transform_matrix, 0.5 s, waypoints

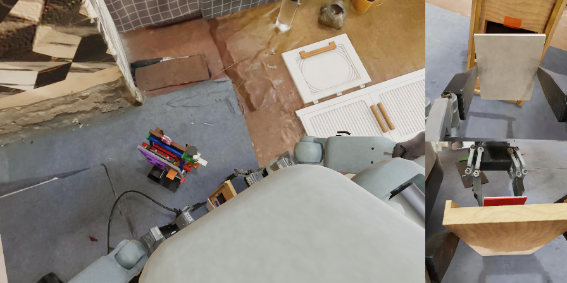R 179 -92 142, 8 89 -45, 100 -8 2, 95. L 179 -23 97, 1 -91 -41, -99 -8 15, 59. Camera 98 18 1202, 25 -15 -96, -52 -85 0
right matrix: 0.019 0.997 0.080 0.179 0.449 -0.080 0.890 -0.092 0.893 0.019 -0.449 0.142; gripper: 0.095
left matrix: 0.167 -0.986 0.014 0.179 -0.406 -0.081 -0.910 -0.023 0.898 0.146 -0.414 0.097; gripper: 0.059

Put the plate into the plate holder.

right matrix: 0.024 0.996 0.080 0.179 0.455 -0.082 0.887 -0.092 0.890 0.015 -0.456 0.142; gripper: 0.083
left matrix: -0.029 -0.996 -0.081 0.182 -0.341 0.086 -0.936 -0.035 0.940 0.001 -0.342 0.096; gripper: 0.048
